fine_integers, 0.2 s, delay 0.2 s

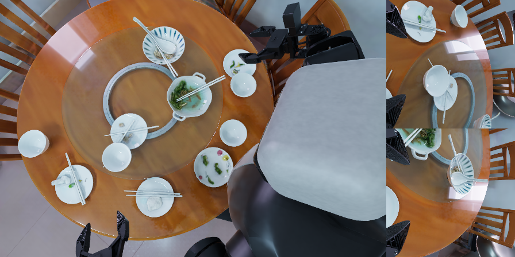R 373 -335 219, 78 22 -59, 28 -96 2, 92. L 272 448 218, 76 -29 -58, -38 -93 -3, 92. Camera 187 120 855, 13 -13 -98, -70 -71 0
37273,-33510,21897,-26718,-3965,-13701,9240,27217,44822,21786,26142,-5384,13591,9240

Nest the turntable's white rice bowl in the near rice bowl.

37273,-33510,21897,-26718,-3965,-13701,9240,27947,44149,21172,26041,-7674,13307,4647
